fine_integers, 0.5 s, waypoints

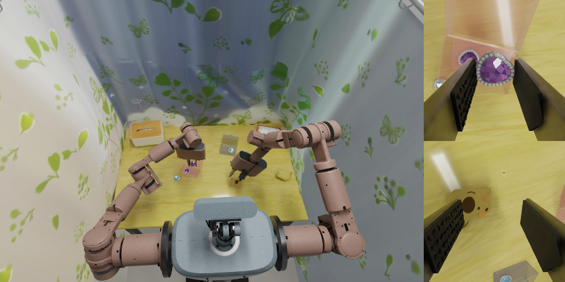R 393 -114 98, -2 37 -93, 29 89 35, 52. L 489 114 82, -3 -2 -100, -15 -99 2, 33. Camera -145 39 1278, 55 -3 -84, -5 -100 0
39346,-11367,9836,-4364,-29778,-5693,5211,48855,11388,8243,31145,-2352,-373,3296

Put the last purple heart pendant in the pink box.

39343,-11362,9836,-4365,-29772,-5702,5216,48185,13430,7133,30800,-6246,-67,2704
